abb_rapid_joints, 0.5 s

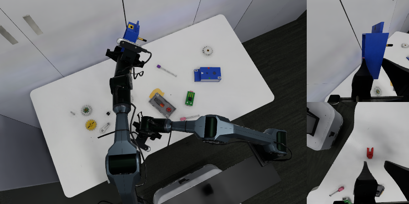R joints 56 158 -128 -3 63 -70, 282 126 57, 1 1 -100, 79 61 1, 51. L joints -21 119 -105 -12 19 36, 576 75 381, 77 -38 -51, -57 -76 -31, 46. Camera 132 192 1229, 23 -13 -96, -43 -90 2
T_ROB_R: MoveAbsJ [55.6,157.8,-128.4,-2.5,63.1,-70.1], vmax, fine, tool0;
T_ROB_R: g_MoveTo 51.2;
T_ROB_L: MoveAbsJ [-21.3,119.3,-104.8,-11.9,19.2,36.3], vmax, fine, tool0;
T_ROB_L: g_MoveTo 45.9;

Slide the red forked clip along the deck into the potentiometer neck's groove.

T_ROB_R: MoveAbsJ [56.0,160.2,-129.1,-2.6,61.5,-70.0], vmax, fine, tool0;
T_ROB_R: g_MoveTo 34.5;
T_ROB_L: MoveAbsJ [-21.3,119.3,-104.8,-11.9,19.1,36.3], vmax, fine, tool0;
T_ROB_L: g_MoveTo 30.5;
